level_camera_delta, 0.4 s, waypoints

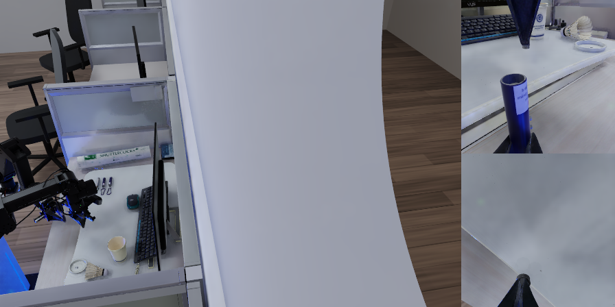R -623 1194 1087, -1 100 0, 85 0 -53, 3. L -742 1235 1159, 82 8 -57, -57 -2 -82, 11. Camera 1305, 0 60 80, 100 0 0

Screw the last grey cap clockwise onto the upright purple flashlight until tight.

R433466541500492501497 L500500500500500500489
